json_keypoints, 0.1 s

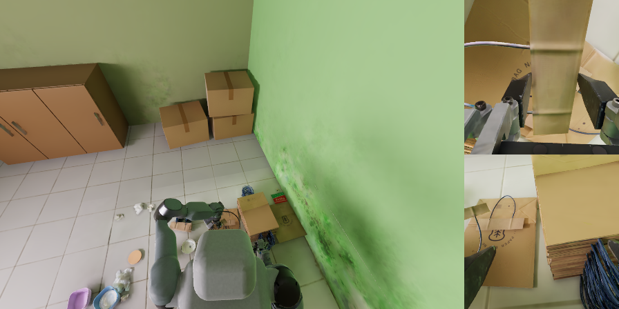R 305 -200 249, 81 13 -57, 15 -99 -2, 101. L 443 60 119, 0 -1 -100, 80 60 -1, 44. Camera -73 -1 1545, 66 -4 -75, -4 -100 3
{"right": {"points": [207.9, -215.8, 317.4, 295.9, -139.6, 250.1, 314.0, -259.7, 247.4]}, "left": {"points": [442.9, 61.5, 239.2, 468.2, 79.6, 119.0, 417.5, 41.4, 119.4]}}

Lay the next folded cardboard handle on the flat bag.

{"left": {"points": [443.1, 55.2, 230.7, 468.2, 65.6, 110.4, 417.2, 40.6, 111.0]}}
